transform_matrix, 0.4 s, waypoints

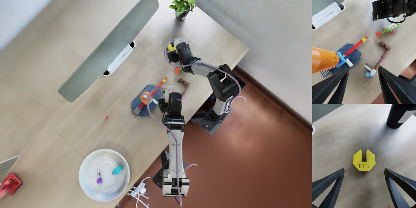R 446 -365 49, 63 -31 -71, -43 -90 0, 87. L 279 -92 181, 43 -37 -82, -64 -76 0, 62. Camera 240 50 1176, 7 -7 -100, -75 -66 0
right matrix: 0.643 -0.432 0.632 0.446 -0.305 -0.902 -0.307 -0.365 0.703 0.005 -0.711 0.049; gripper: 0.087
left matrix: 0.629 -0.645 0.434 0.279 -0.529 -0.764 -0.368 -0.092 0.569 0.002 -0.822 0.181; gripper: 0.062

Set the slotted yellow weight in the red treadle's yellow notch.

right matrix: 0.636 -0.436 0.637 0.459 -0.313 -0.900 -0.304 -0.372 0.706 -0.006 -0.708 0.033; gripper: 0.089
